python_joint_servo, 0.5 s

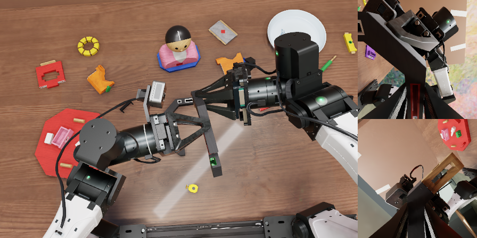R joints 19 76 61 -22 -68 92, 256 5 310, 3 98 -22, -59 -16 -79, 20. L joints -26 52 31 23 53 -84, 196 7 325, 18 -98 4, -14 1 99, 20. Camera 30 52 850, 33 0 -94, -6 -100 -2
right.servo_j([0.338, 1.318, 1.070, -0.382, -1.182, 1.604])
right.gripper.move(0.020)
left.servo_j([-0.454, 0.901, 0.550, 0.399, 0.922, -1.470])
left.gripper.move(0.020)

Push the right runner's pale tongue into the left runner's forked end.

right.servo_j([0.334, 1.317, 1.078, -0.388, -1.183, 1.600])
right.gripper.move(0.047)
left.servo_j([-0.454, 0.901, 0.551, 0.386, 0.922, -1.464])
left.gripper.move(0.000)
